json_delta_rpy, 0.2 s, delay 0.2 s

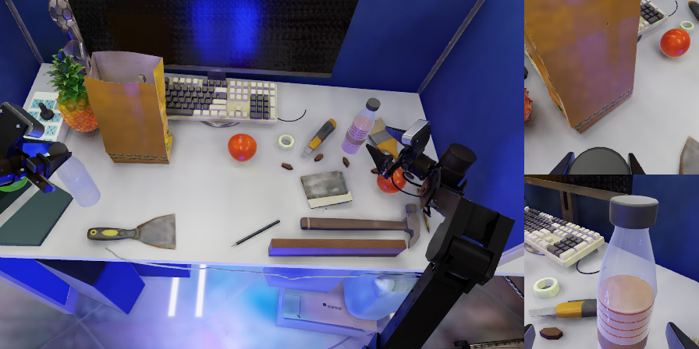R 520 -419 134, 75 65 -11, 65 -76 2, 81. L 412 293 234, 63 -59 -50, -67 -74 2, 32. Camera 0 -5 846, 50 -12 -86, -7 -99 10

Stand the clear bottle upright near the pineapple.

{"right": {"position": {"x": -0.1, "y": -1.8, "z": -0.6}, "rotation": {"roll": 0.3, "pitch": 0.2, "yaw": -0.3}}, "left": {"position": {"x": 52.4, "y": -0.5, "z": -10.6}, "grip": 0.00}}
